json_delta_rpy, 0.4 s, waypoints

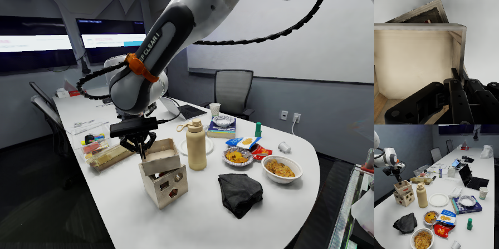R 612 299 197, 1 -2 -100, 44 90 -1, 6. Camera 108 469 542, 71 -56 -42, -65 -76 -9

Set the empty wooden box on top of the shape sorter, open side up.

{"arm": {"position": {"x": -3.3, "y": 6.8, "z": 5.3}, "rotation": {"roll": 1.0, "pitch": 1.1, "yaw": 0.5}, "grip": 0.00}}
